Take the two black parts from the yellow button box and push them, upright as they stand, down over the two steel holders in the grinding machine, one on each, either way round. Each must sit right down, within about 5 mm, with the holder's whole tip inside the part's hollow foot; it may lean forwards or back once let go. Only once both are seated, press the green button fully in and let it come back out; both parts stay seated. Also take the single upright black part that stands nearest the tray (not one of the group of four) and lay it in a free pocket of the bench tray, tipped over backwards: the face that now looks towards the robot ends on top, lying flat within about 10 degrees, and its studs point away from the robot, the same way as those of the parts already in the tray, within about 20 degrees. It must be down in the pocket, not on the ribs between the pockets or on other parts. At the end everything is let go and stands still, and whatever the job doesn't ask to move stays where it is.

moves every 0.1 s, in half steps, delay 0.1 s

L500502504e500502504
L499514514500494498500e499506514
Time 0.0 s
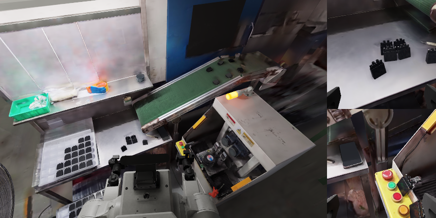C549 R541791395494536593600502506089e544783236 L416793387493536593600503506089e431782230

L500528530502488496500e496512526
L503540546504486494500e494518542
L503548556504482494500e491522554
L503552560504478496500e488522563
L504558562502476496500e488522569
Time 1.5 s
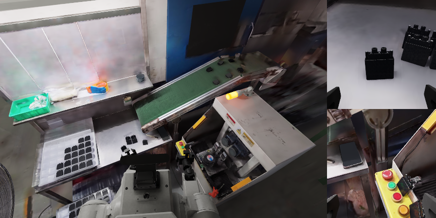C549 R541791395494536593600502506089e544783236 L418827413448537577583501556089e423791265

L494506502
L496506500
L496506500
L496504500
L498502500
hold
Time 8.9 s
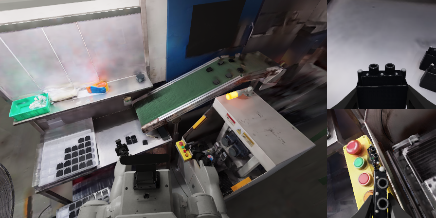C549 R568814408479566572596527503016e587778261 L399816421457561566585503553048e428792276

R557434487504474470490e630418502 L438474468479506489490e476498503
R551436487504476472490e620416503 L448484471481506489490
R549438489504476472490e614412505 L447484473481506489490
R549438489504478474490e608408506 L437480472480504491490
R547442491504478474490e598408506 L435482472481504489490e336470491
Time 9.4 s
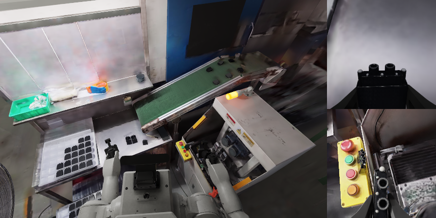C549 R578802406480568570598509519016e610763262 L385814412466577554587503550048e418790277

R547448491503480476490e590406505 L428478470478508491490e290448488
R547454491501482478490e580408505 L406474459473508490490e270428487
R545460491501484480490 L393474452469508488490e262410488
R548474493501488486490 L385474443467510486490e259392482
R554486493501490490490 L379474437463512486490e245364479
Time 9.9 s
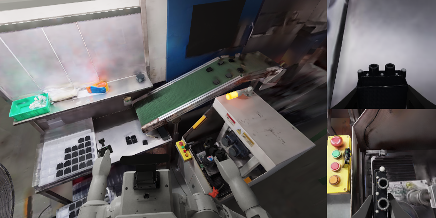C549 R590788406481569570594492533016e627744263 L376812409473583548588501547048e394784275

R561496491498492492490e534442496 L372474432461510486490e210314483
R568508494496496494490e528450496 L360474426461510486490e212290487
R544508497 L374480429463506488490e238294491
R546510499 L354476419461504488490e252284488
R526508498 L368476426465504490490e278292493
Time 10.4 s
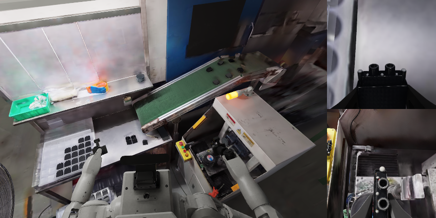C549 R602787406480569569593490537016e633735263 L368810405481588543591500541048e371771274

R548512499 L358476422463502490490e292286492
R532506500 L376478431469502490490e318300497
R534510502 L366478428469502490490e330296494
R530518502 L356476424471502490490e344292493
R522518499 L374478435474500495490e366310496
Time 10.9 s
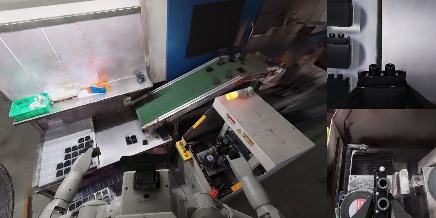C549 R611789407481569569593490536016e634734263 L357810398486593533592500539048e351753273

R524518499e496508500 L370478432476500495490e380310497
R512510501e494510500 L366480432478500495490e394314496
R508506502 L358480430480500495490e406318497
L354482429480500495490e418322497
L381484443484500497490e438352502
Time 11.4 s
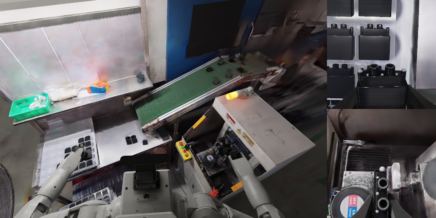C549 R613791407481570569593490536016e634734263 L341809390491597524593500537048e337731273

L385486445488500499490e448364503
L389486449490500499490e460378504
L391488450490500501490e470396502
L424490468494500502490e482434503
L437492474496500502490
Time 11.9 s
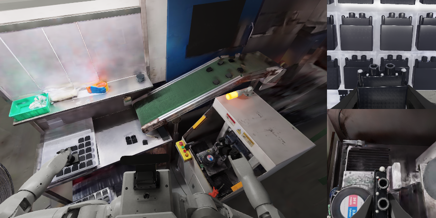C549 R613792407481570569593490536016e634734263 L319808379492598516593502538048e329710273

L447500473496502498490
L436504460492502498490
L448504467492500504490
L449498475496500502490
L449498475496502496490
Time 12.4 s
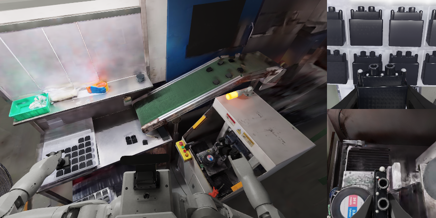C549 R613792407481570569593489536016e633734263 L310809374495599514593499536048e327703273

Re494510496 L430500464494500500490
Re494510496 L446502471494498504490
L457502475496500498490
L451504475496502496490
L430508464494500500490
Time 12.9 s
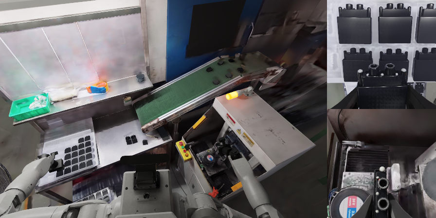C549 R614791407482570569593489536016e633735263 L296809368497599511594499535048e327701273

L432516464494500500490
L451522473
L463520484
L471516488498498498490
L476510493
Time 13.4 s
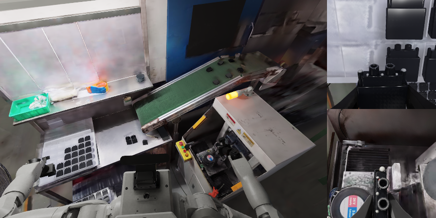C549 R613792407481570569593489536016e633736263 L282814359497600506594501535048e328706272

L482504503
L486502503e501504510
L488506499e499500512
L484500501
L485492513
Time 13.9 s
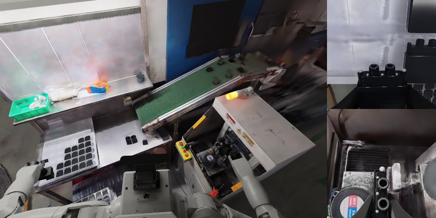C549 R613791407481570569593489536016e633736263 L279818357498600505594500535048e329709274

L486496507502500500490
L486504497
L494504500
L502504500
hold
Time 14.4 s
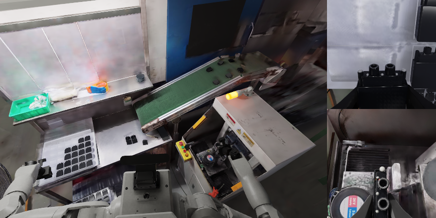C549 R613791407481570569593489536016e633736263 L276817358497600506594501535048e329711274

hold
hold
R502500504 L502504502
R505502510 L504508504498500498490
R507504512 L506514504
R507504512 L508516506
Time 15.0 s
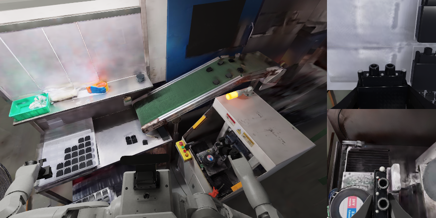C549 R614793408481570569593490536016e633736264 L276818358497600505594501535048e330713275

R505500514 L508516506
R505498514 L506512504
R505498516 L504512502500502498490e499500510
R507500516 L502512502e499498512
R505500514 L497504510
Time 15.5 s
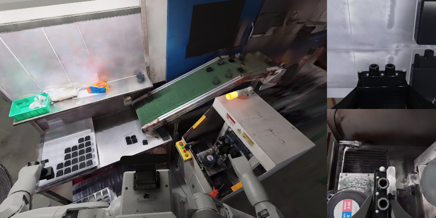C549 R615794411482571568593489536016e633736267 L278824356499600502594500534048e330715276

R507498514 L497496520
R505500516 L499504510
R505500514 L502512500
R505498514 L504514500
R507500516 L504514502
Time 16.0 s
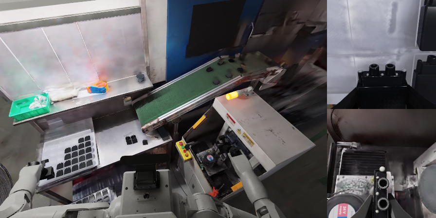C549 R616794414482570569593489536016e633736270 L277824358499600505594500534048e331716278

R505500514 L500510502
R505500514 L500504502e498492508
R505502514 Le496488508
R505502510 L500496506
R504504508 L500496508
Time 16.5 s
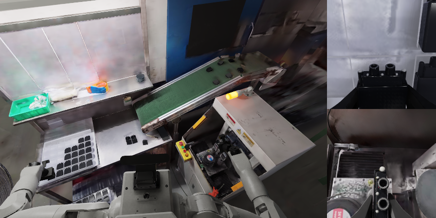C549 R617796416481570568593489536016e633737272 L277825358499600505594499534048e331716279

R502510506 L500498504
R502508504 L500502496
R504508502 L500504494
R502510502
R502510502
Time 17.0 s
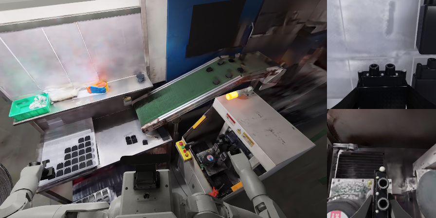C549 R617798417481570569593490536016e633737273 L277825359499600505594499534048e331716279

R502514500
R502514500 Le498488506
R502512500 Le498488506
R502512498 L498496504
R504512500 L500496506
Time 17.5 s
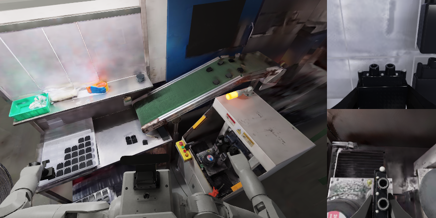C549 R617800417481570569593489536016e633738274 L277825359499600506594499534048e330715280

R504514498
R502518494 L500504492
R504520492 L500502496
R505522490
R500500500500500500490 L500500500
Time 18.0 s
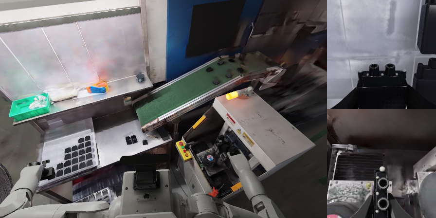C549 R617800418480569570592489537016e632739274 L277826359499600505594499534048e330715280

L500500500
R500504498
R500504498
R500504498500500500522 L500500500500500500514
R500504498500500500522 L500500500500500500508
R500504498500500500518 L500500500500500500505
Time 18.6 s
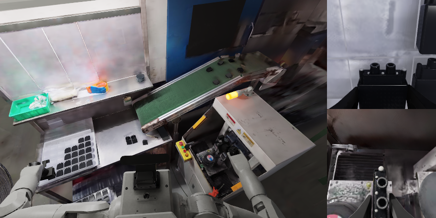C549 R617801418480569570592489537034e632739274 L278825359500600506594498535057e330715280

hold
hold
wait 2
R505470488 L496478498
R507442478 L494456498
R478440467 L504440492504500502507
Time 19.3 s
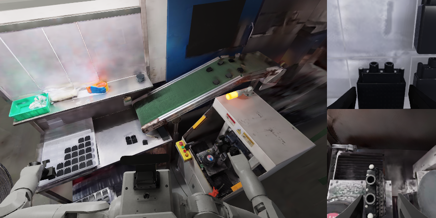C549 R619795416481568571593489535036e633738272 L278823359500600505594498534056e330711278

R446454463 L511432489508498504507
R420486469496496504500 L526436473510500503522
R417510475496498506500 L532442468512502505519
R421512485496500506500 L538444466514500505510
R424512502497500512500 L534448472512500505511
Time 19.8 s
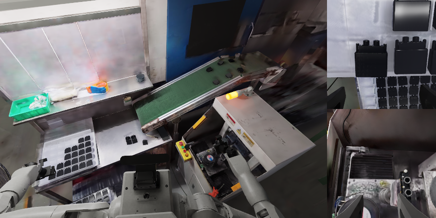C549 R604791410481570568593490536036e632738268 L284809355495599516594499535080e326691270

R425514516497500518500 L527450480510500505511
R439516520495500518500 L521460485508500502506
R445524523495500520500 L514478493
R448532527493502522500 L504492496
R446534529493502524500 L506500500
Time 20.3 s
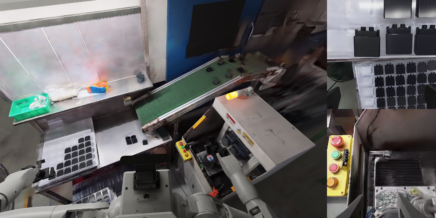C549 R588799413470570564593507536036e627747273 L287801352492597521594500535089e327677266

R442534529493502526500e476534539 L508502500
R444534529493502526500e476532539 L506502500
R448534529493500524500 L504502500
R454530531495502520500 L504502502
R454528527495502518500
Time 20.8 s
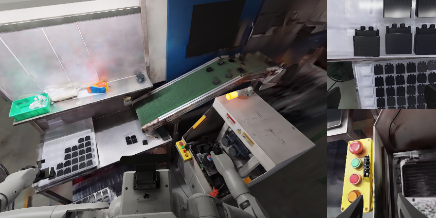C549 R575810419457568559590528534036e620756281 L288801352492597521594500535089e327677266

R457528518495500516500
R467522514497500512500e487512523
R479512513498500508500e497502518
R485510511500500504509
R495506514502502502509
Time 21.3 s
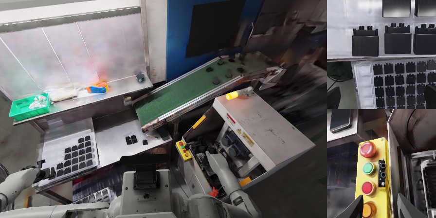C549 R567817420450566556587537533040e615761285 L288802352493597521594499535089e327677266

R491508510502500502505
R486510503
R486512503
R488510505e501496510
R490508507e503496512
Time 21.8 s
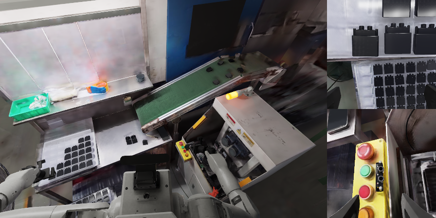C549 R565820422450566557587537533045e614762287 L288802352493597521594499535089e327677266

R494502506
R504494506
R504492506
R502494504
R502494504
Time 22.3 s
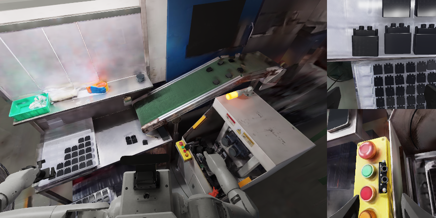C549 R563822421450566556586538533045e614762288 L288802352493597521594499535089e327677266

R502494504
R502494504
R500496502
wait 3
R489520511
R479536521498498500500
R481532521
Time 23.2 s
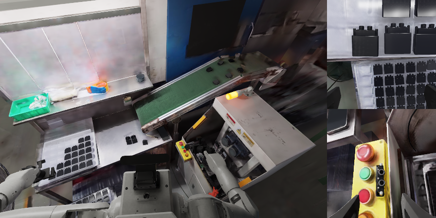C549 R564824424451566556587537533045e613763289 L288802352493597521594499535089e327677266

R475526515500498502495
R481526511500500502495
R487524511
R486520505
R484518503
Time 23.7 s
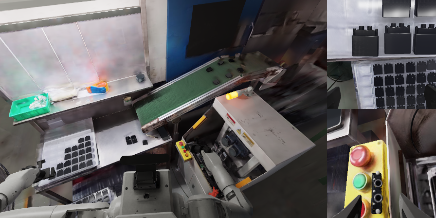C549 R560829427449566556586538533040e609766293 L288802352493597521594499535089e327677266

R488516503
R490516503
R488516503
R488516503
R490512501
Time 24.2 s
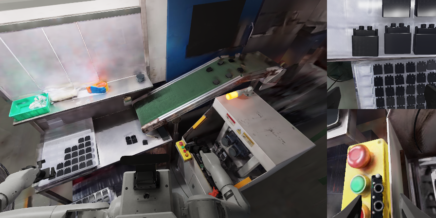C549 R558833428450566556586538533040e607767295 L288802352493597521594499535089e327677266

R492506500500498500460
R496504500500498500460
R498504500500500498476
R498504498500500498485
R498504498500500500485
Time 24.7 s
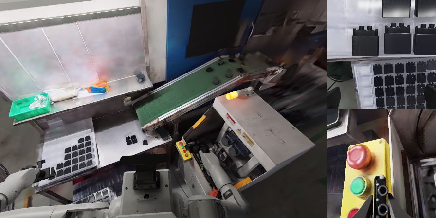C549 R557833428449565556586538534016e606767295 L288802352493597521594499535089e327677266

R498504498500500500485
R496502498
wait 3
R500472498
R502442496
R517420477502498494490
R544418462507500486490
R555440447505500484490
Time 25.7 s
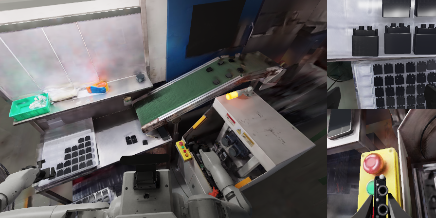C549 R559819426452565559588533535016e611764291 L288802352493597521594499535089e327677266

R550468437503498486490
R542478436501498486490
R525488455500500492490
R524482459500498492490
R536468458505500488490
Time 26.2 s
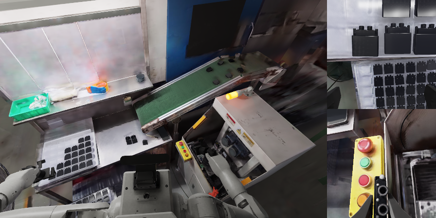C549 R569812414459569560591523535016e622753279 L288802352493597521594499535089e327677266

R543464450505500486490
R530484460501500490490
R508502472
R512492471500498496490
R515482477
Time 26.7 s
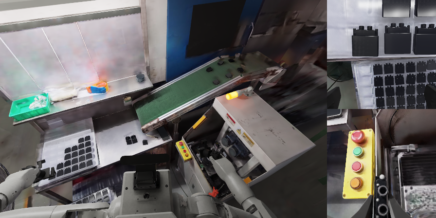C549 R576806407464570562592515536016e628745272 L288802352493597521594499535089e327677266

R524484467502500492490
R520490473500500494490
R518486465500498494490
R516488469500498494490
R509494477
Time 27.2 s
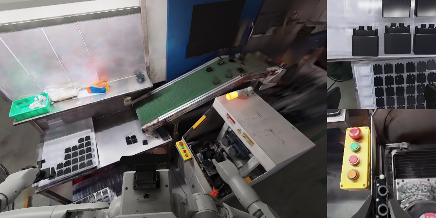C549 R582801402469570564593509535016e631739266 L288802352493597521594499535089e327677266

R515492475500500494490
R517486477502500494490
R526478463503500490490
R533474450503498488490
R525484455501498490490
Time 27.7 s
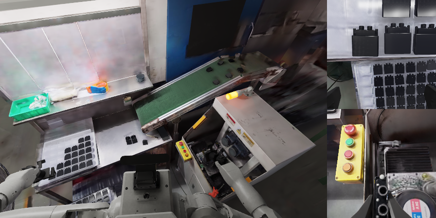C549 R587796396474570567594502535016e632734258 L288802352493597521594499535089e327677266

R533484450501498490490e480504433
R537480446503500490490e467518420
R545478445505504490490
R553490451500502492490
R558496465e471516450
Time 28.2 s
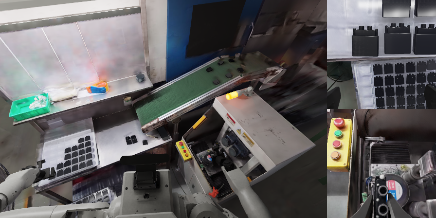C549 R598790386480570569593492535016e628734245 L288802352493597521594499535089e327677266

R559492481500500496490e464534462
R568494494
R564502500
R556502507e482530501
R542500506e474544500
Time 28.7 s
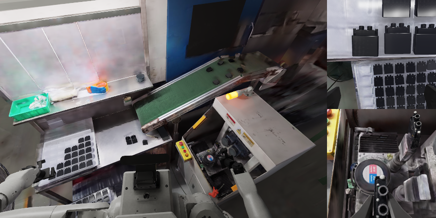C549 R613789384482571568592489537016e624737239 L288802352493597521594499535089e327677266

R530496508
R524502505
R522506505e482530505
R520504507e476538507
R515498511
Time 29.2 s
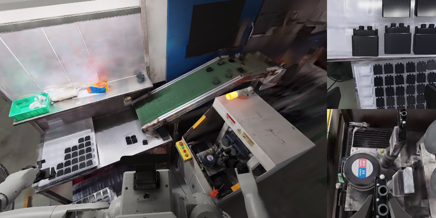C549 R619790385482570569593489536016e620743239 L288802352493597521594499535089e327677266

R514502505
R514506505e486522507
R514506505e482526507
R508498508
hold
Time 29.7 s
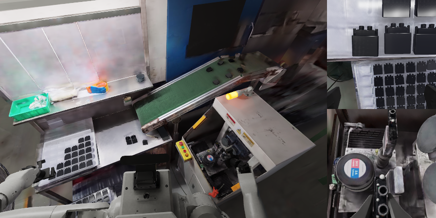C549 R622792385482570569593489535016e617748240 L288802352493597521594499535089e327677266

hold
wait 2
R504500506
R505500510
R505500512
R503498514e493516516
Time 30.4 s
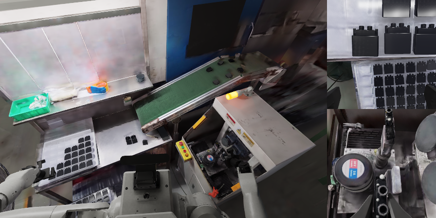C549 R623792386482570569593489535016e616750242 L288802352493597521594499535089e327677266

R505496514e493518516
R505496514
R503502512
R503504512500498500490
R503500512
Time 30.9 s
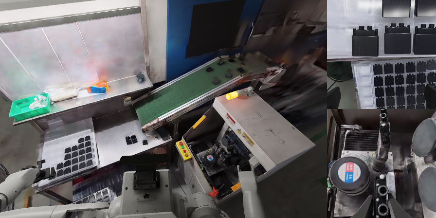C549 R624793389482570569593490535016e616752245 L288802352493597521594499535089e327677266

R507496514
R507494516e499508516
R503498514e499510516
R503496516
R505498514
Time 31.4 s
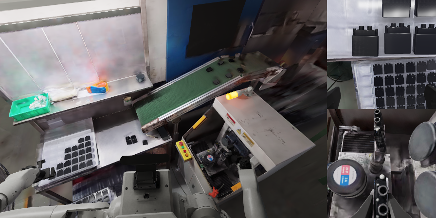C549 R626792392481570569593489536016e617752248 L288802352493597521594499535089e327677266

R505500512
R505500512
R503504512
R501510510
R500510506
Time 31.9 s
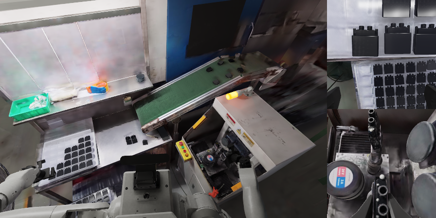C549 R627794394481570569593490536016e617753250 L288802352493597521594499535089e327677266

R500508504
R502508502
R502512502
R500510502
R500510502
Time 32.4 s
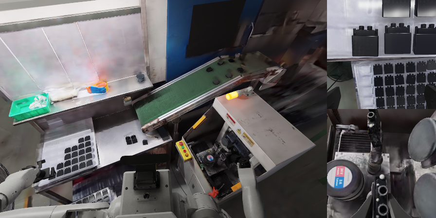C549 R627797395481570569593490536016e617753251 L288802352493597521594499535089e327677266

R500512502
R500512502
R500512500
R502512498
R502514498
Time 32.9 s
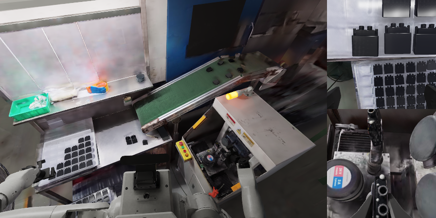C549 R627798395481569570592489536016e617754251 L288802352493597521594499535089e327677266

R502516496
R502518494
R502520492
R505522490
R505524490
